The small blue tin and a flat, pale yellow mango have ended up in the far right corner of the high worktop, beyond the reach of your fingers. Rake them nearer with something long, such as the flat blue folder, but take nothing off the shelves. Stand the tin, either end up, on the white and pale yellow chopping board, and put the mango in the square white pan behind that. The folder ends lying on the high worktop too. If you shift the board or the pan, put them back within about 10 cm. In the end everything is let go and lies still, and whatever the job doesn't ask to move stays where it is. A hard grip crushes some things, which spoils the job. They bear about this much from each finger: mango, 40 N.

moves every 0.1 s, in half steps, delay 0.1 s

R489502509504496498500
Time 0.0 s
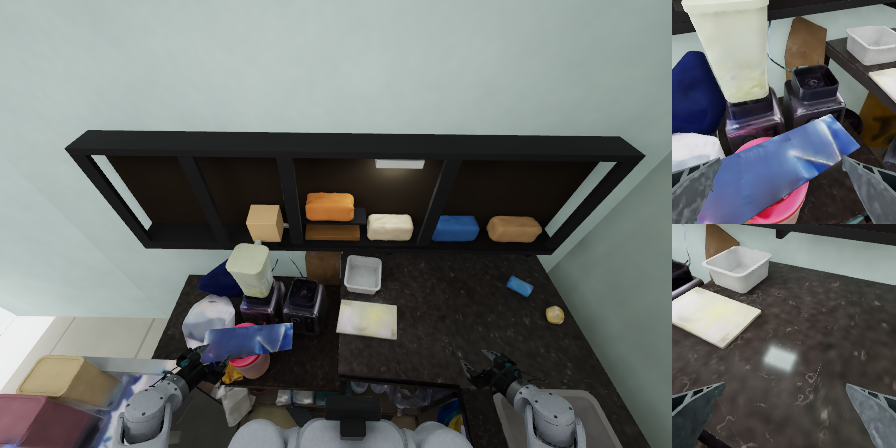C547 R608738322473559576594499535082e597710201 L403736325528556578593503464083e412697202

R477502516508492495500
R446504536515484489500
R423506553521476485500
R396508567527468482500
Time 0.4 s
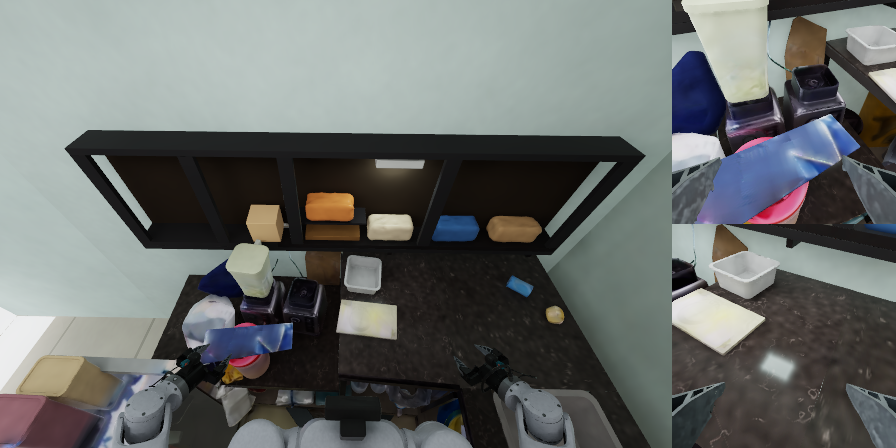C547 R601739327471554579591490541082e599711203 L403736325528556578593503464083e412697202

R387510574531464480500
R377510574531462478500
R377510574531462478500
R372512567531460478500
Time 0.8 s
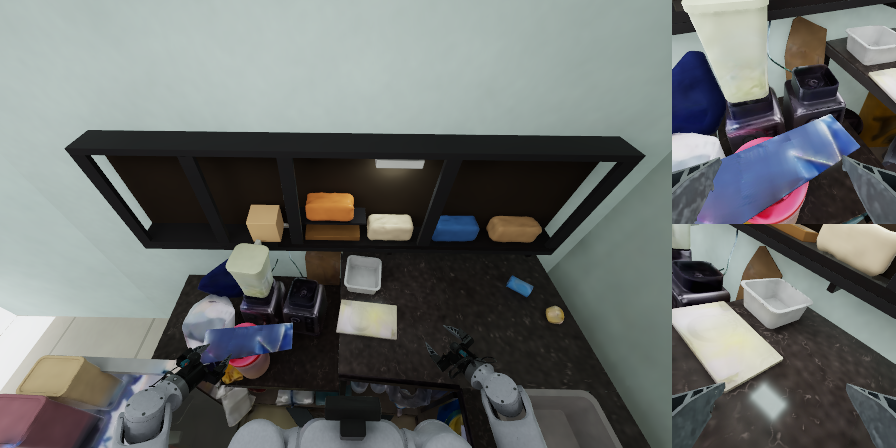C547 R580741342460542581575465556082e607714213 L403736325528556578593503464083e412697202

R374518559531460478500
R373522549531460478468
R370526541528460476468
R368532531528460476481
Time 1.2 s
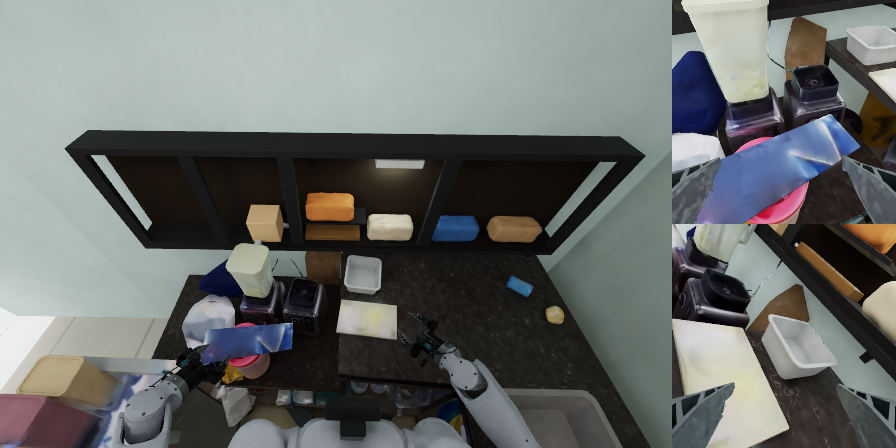C547 R555744354445531577553441561061e619709235 L403736325528556578593503464083e412697202

R365534523530460476500
R364542511528460472500
R360552499528458468500
R351560488528454470500
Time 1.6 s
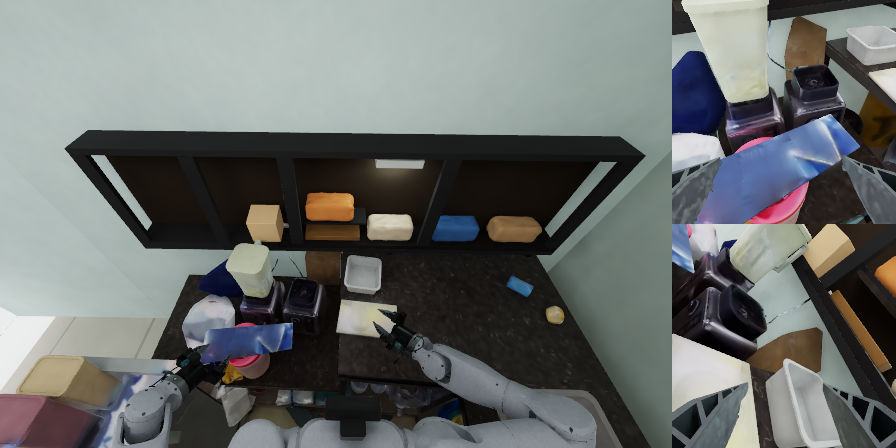C547 R531749361432523570528420554050e623691272 L403736325528556578593503464083e412697202

R350562482528456472500
R357558483528460476500
R357554483528460476500
R363552485529464478500
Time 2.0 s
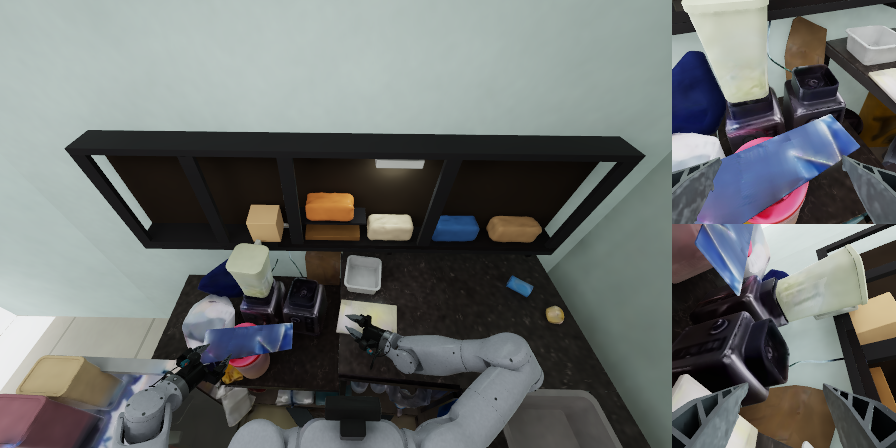C547 R503759359419524554498407538050e606687304 L403736325528556578593503464083e412697202

R365548487529464480500
R375552488523470482500
R387552491519476485500
R403554490511482491500
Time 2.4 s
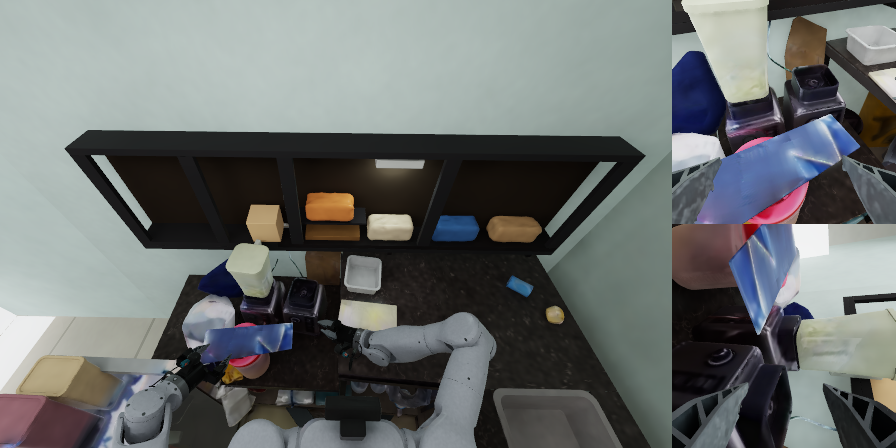C547 R479769358413527541478404517050e587694320 L403736325528556578593503464083e412697202

R415556492508488493500
R427560493504494496500
R433558494
R450546495
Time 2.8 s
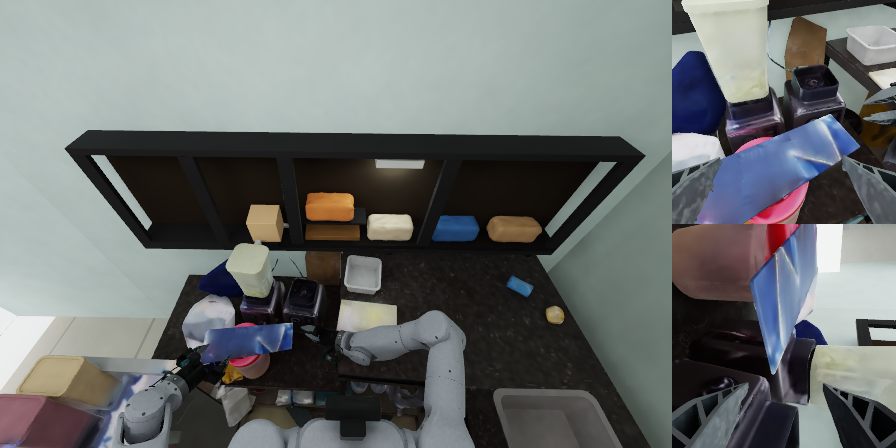C547 R463780358411528536474404510050e573702325 L403736325528556578593503464083e412697202

R464532494
R482516497
R494506498
hold
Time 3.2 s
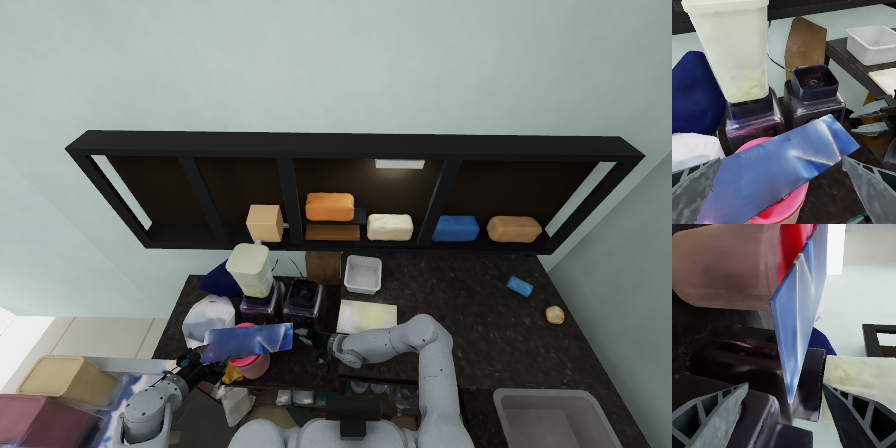C547 R457785357411529536473404511050e566708325 L403736325528556578593503464083e412697202

hold
R484502499
R470504498
R449504493
R437508490
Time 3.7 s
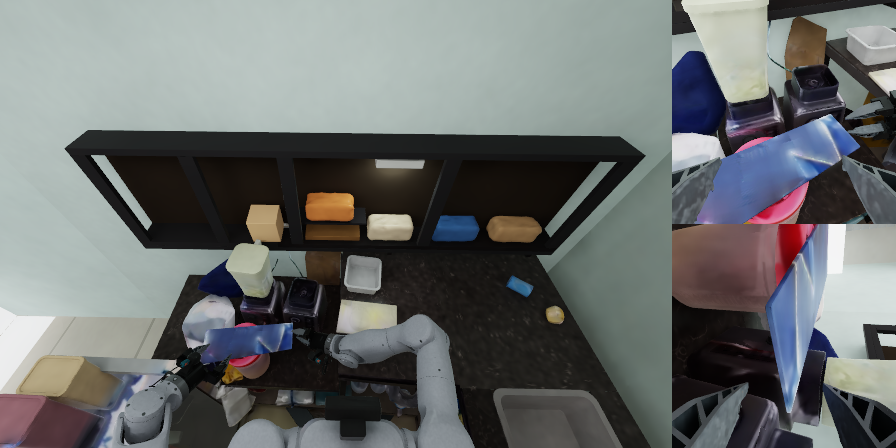C547 R453786358411529536473404511050e564710325 L403736325528556578593503464083e412697202

R441506488
R453506489
R478502495500500500460
R492500499500500500460
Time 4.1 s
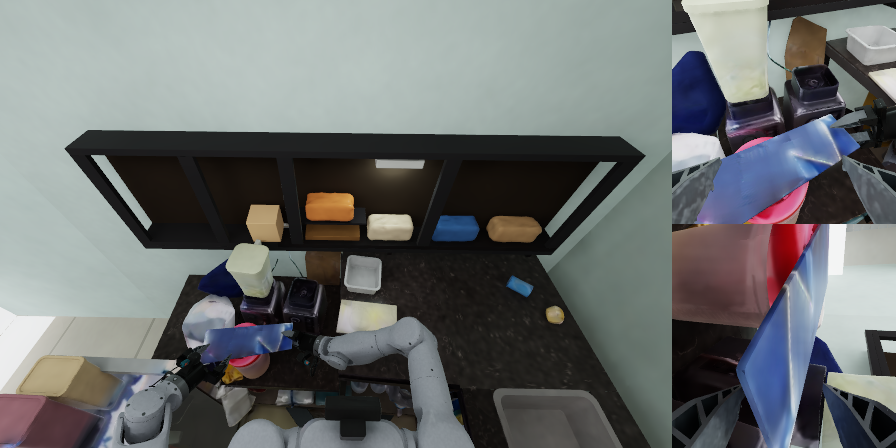C547 R443787356411529536473404511043e557713325 L403736325528556578593503464083e412697202

R500500500500500500464
R500500500500500500484
R502504498500500500489
R502504498500500500489
